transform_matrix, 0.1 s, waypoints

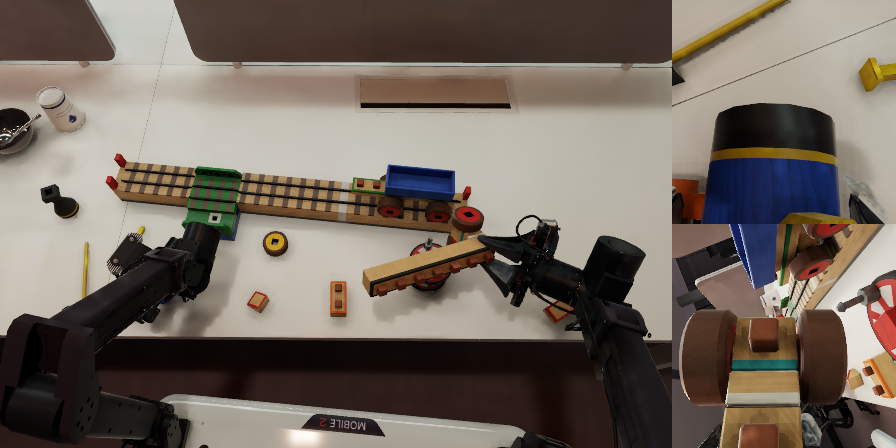R 321 -210 188, 48 84 -25, -42 -3 -91, 31. L 270 391 42, 17 70 -69, 94 -32 -9, 83. Camera 15 5 878, 43 4 -90, 8 -100 0
right matrix: 0.772 -0.418 0.479 0.321 -0.539 -0.030 0.842 -0.210 -0.338 -0.908 -0.249 0.188; gripper: 0.031
left matrix: 0.285 0.943 0.172 0.270 0.640 -0.321 0.699 0.391 0.714 -0.089 -0.695 0.042; gripper: 0.083

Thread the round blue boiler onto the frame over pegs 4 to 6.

right matrix: 0.768 -0.421 0.482 0.322 -0.544 -0.032 0.839 -0.211 -0.338 -0.906 -0.254 0.188; gripper: 0.000
left matrix: 0.305 0.935 0.180 0.271 0.647 -0.342 0.682 0.390 0.699 -0.092 -0.709 0.039
